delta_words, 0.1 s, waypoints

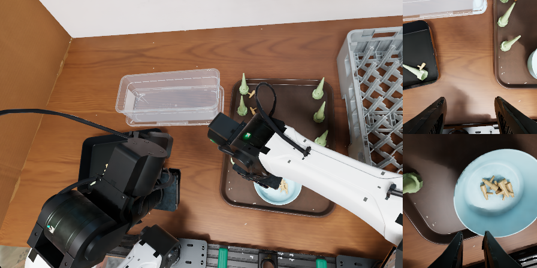R 20 642 155, 5 100 2, 88 -3 -48, 18. L -170 504 128, 8 87 49, 99 0 -16, 43. Camera 754, -18 91 39, 98 19 0

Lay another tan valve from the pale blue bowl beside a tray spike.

R right 19 down 25 near 15 tipaway 2 cw 14 tipright 3 open 1 L left 1 down 1 tipaway 0 open 1
